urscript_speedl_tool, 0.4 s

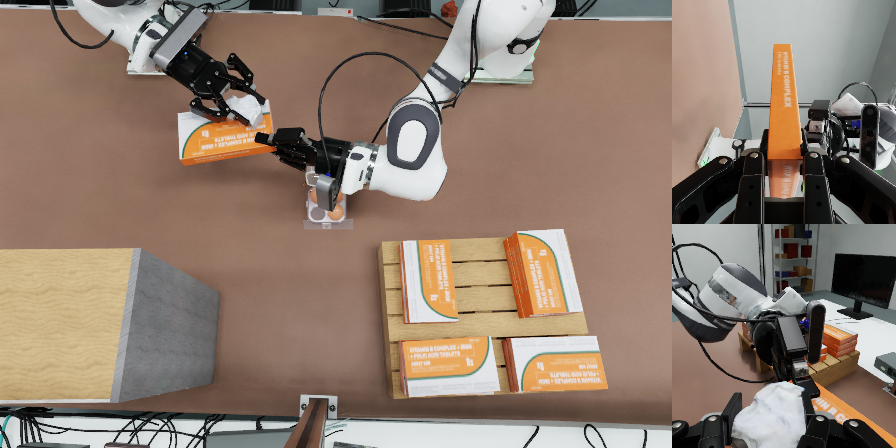R -158 671 454, 82 32 -48, -51 0 -86, 53. L -141 703 405, -97 0 25, 0 -100 -1, 26. Camera 1040, 0 95 32, 100 0 0

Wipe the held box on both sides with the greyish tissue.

speedl(in_tool([-0.007, 0.036, -0.032, 0.00, 0.00, 0.00]), a=5) # right
rq_move(218) # right
speedl(in_tool([0.000, 0.000, -0.001, 0.00, 0.00, 0.00]), a=5) # left
rq_move(255) # left
